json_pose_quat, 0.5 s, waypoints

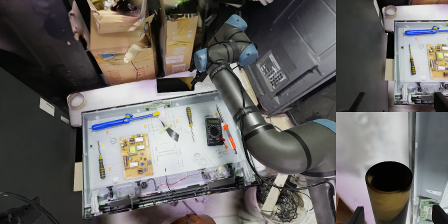R 839 -162 86, -16 52 -84, -96 10 25, 87. L 372 370 416, 46 1 -89, 1 -100 0, 87. Camera 307 44 921, 41 -7 -91, -18 -98 0
{"right": {"position": [0.839, -0.162, 0.086], "rotation": [0.110, -0.615, 0.734, 0.264], "gripper": 0.087}, "left": {"position": [0.372, 0.370, 0.416], "rotation": [0.002, -0.972, -0.004, -0.237], "gripper": 0.087}}

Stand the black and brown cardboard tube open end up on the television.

{"right": {"position": [0.837, -0.144, 0.025], "rotation": [0.108, -0.615, 0.734, 0.265]}}
